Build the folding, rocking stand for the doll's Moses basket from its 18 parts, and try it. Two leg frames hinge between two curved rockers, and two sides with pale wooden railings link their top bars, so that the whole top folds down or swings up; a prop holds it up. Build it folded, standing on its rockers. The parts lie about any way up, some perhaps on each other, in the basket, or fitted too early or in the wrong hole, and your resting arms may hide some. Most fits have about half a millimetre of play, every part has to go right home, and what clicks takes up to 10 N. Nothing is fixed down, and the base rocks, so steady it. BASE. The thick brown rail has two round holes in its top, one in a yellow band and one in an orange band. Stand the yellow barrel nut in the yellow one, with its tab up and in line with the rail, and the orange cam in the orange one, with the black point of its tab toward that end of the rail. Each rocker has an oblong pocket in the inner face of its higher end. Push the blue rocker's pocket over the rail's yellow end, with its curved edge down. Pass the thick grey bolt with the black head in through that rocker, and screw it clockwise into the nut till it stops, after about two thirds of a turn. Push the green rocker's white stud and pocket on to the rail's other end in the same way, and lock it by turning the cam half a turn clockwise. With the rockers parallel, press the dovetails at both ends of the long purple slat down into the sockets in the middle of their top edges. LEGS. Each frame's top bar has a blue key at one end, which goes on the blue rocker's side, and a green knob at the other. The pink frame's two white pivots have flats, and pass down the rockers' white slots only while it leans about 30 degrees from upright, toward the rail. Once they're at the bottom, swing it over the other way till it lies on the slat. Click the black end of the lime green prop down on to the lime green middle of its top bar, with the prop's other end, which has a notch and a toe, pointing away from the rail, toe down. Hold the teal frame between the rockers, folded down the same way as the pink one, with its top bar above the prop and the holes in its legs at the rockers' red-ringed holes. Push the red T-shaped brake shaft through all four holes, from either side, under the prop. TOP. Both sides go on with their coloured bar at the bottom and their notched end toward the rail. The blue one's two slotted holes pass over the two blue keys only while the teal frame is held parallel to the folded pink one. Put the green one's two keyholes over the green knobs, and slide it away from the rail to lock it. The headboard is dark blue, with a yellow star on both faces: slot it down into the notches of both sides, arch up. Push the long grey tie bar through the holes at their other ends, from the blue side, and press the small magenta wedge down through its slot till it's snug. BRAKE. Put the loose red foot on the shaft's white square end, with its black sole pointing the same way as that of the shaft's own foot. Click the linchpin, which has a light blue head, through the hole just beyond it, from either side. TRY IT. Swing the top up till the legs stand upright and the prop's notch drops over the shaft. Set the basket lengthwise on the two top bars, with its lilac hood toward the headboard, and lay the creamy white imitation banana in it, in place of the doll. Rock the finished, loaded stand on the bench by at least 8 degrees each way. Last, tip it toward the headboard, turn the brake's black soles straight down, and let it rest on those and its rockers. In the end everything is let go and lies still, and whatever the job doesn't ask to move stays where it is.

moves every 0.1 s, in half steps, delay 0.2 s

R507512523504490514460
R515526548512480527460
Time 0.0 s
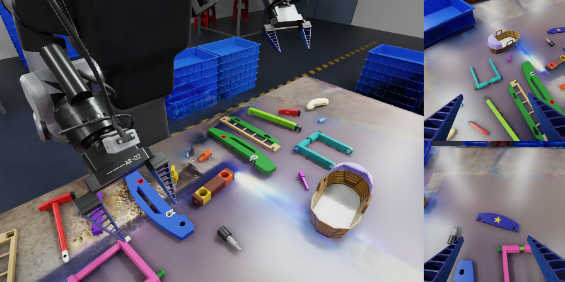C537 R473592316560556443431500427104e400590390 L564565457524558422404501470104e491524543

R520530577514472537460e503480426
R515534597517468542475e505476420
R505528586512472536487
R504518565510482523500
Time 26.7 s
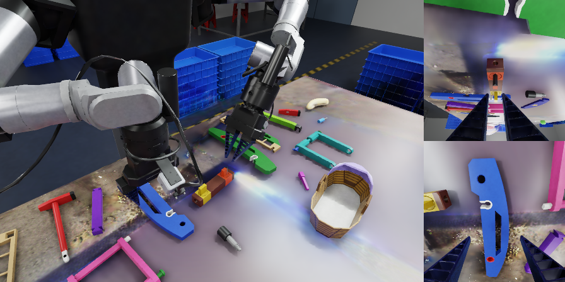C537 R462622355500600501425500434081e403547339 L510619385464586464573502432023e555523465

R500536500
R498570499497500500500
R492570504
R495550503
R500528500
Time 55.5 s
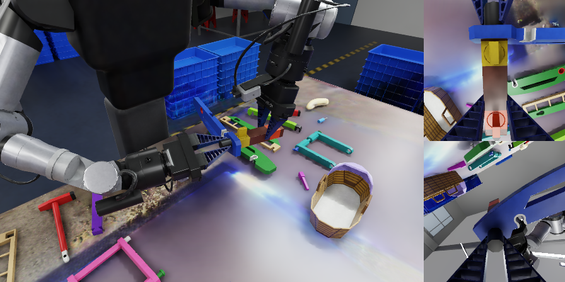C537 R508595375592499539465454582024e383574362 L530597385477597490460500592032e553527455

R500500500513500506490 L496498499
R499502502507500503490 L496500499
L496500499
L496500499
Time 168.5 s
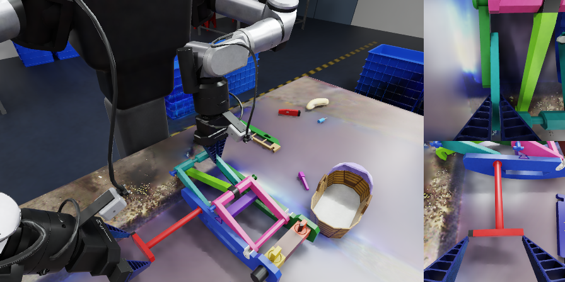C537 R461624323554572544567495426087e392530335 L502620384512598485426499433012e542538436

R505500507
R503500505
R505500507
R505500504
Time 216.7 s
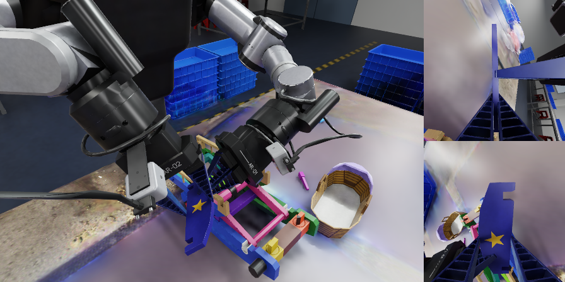C537 R493585317554582483416552482050e391521335 L492586325431532435446418517008e533552432

L505500497
L507500495
L505500497
L504498498
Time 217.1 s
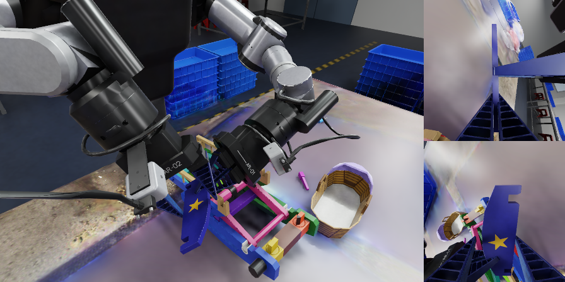C537 R493585317555582483417552482063e391521335 L491587325430532436446418518008e533553432

R488484503
R478468505
R477462507 L514502511498506486493
R480468509 L528504523494514472493
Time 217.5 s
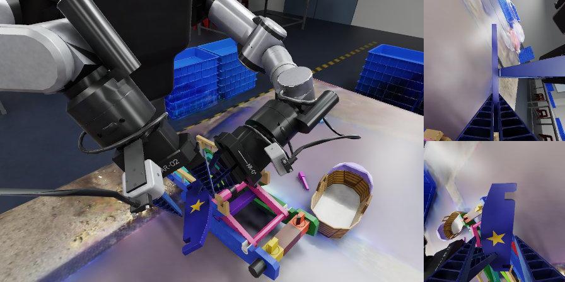C537 R492583318554582483416552482063e389520335 L491587325430532436446418518008e533552432

R488482506 L538506536490524458493
R496492502 L542512544490528451493
L543512545490528448493
L543512545490530448493
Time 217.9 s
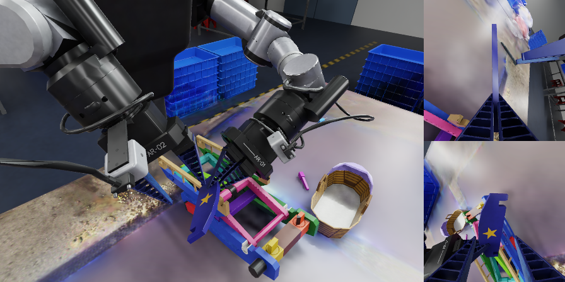C537 R489578319555582483416552482063e386517336 L498588330432544442432433529008e536547433

L542510547490530448493
L545510546491530447493
L542510547491532447493
L542510547490530448493
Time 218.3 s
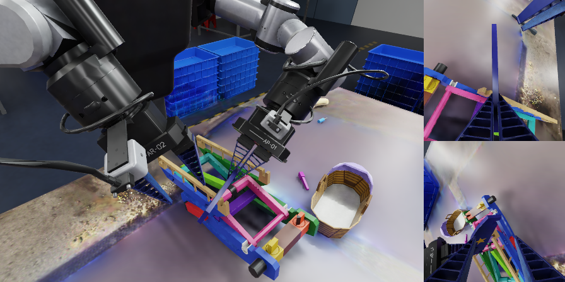C537 R489578319555582483416552482063e386517336 L507591339441565451420464548008e542539437

L544512548490530448493e524478534
L544512548490530448493e521482535
L531508538493524461493
L523510532495518471493
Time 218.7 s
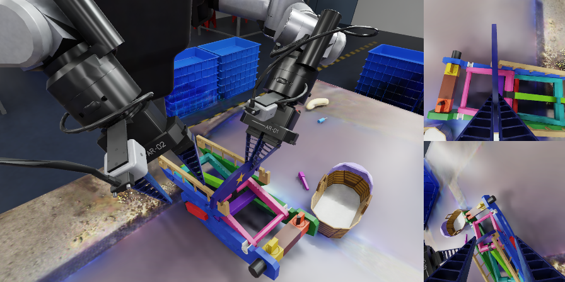C537 R488578319554582483416552482063e386517336 L517593348460581456425499567008e547533442

L510506516497510485493
L502500504499504494493
hold
hold
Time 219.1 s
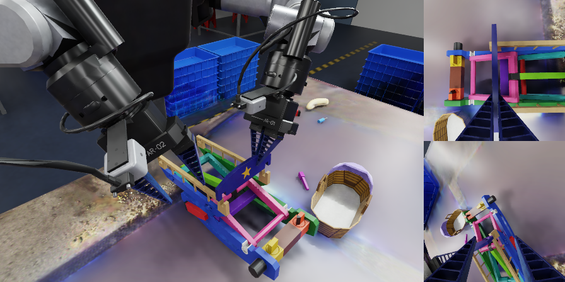C537 R488578319554582483416552482063e386517336 L521594353470585457434513574008e549531447

L500504503
L500504503
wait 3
L500504500
L500506500
L500508500
L501508498
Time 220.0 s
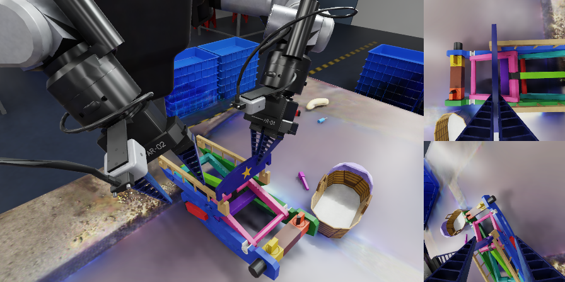C537 R488578319554582483416552482063e386517336 L521594353470586458434514574008e549530446

L501508498499500502493
L501508498
L501506498
L501506498
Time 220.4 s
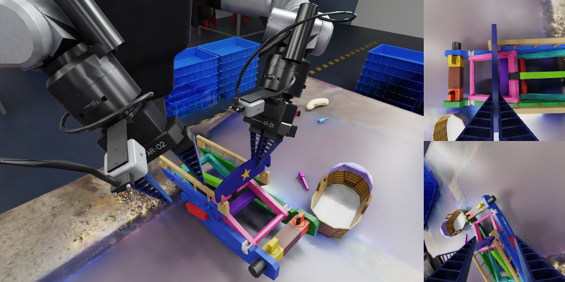C537 R488578319554582483416552482063e386517336 L521596353470585458434514574008e549531446

L501508498
L503506500
L501506498
L503508497
